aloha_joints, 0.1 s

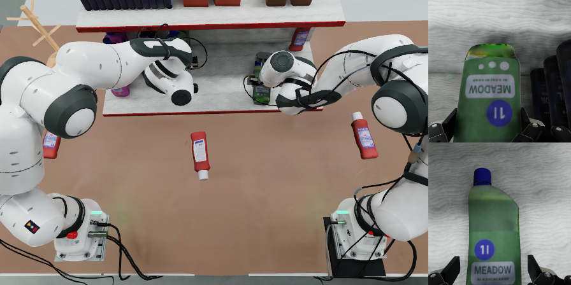R joints 31 27 -1 -120 -41 163 73, 560 -203 69, 37 -3 -93, -9 -100 0, 88. L joints -39 35 2 -106 108 141 41, 670 164 133, 88 12 -47, -14 99 0, 78. Camera -94 15 1044, 36 0 -93, 0 -100 0
[-0.675, 0.613, 0.034, -1.843, 1.890, 2.457, 0.722, 0.88, 0.536, 0.476, -0.019, -2.102, -0.708, 2.843, 1.276, 1.00]

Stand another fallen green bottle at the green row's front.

[-0.666, 0.678, 0.037, -1.773, 1.873, 2.464, 0.744, 0.44, 0.567, 0.544, -0.061, -2.055, -0.746, 2.890, 1.320, 1.00]
